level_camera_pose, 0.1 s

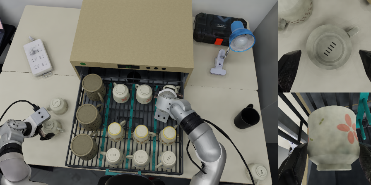R 116 806 347, 19 82 53, -94 0 34, 63. L -369 904 238, 34 90 28, 65 -2 -76, 78. Camera 958, 0 92 40, 100 0 0
R529701337519582553406500534063 L408726309534590528565498424078

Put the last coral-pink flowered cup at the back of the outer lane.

R529705337519583553406501533046 L408728310534589528565499424079
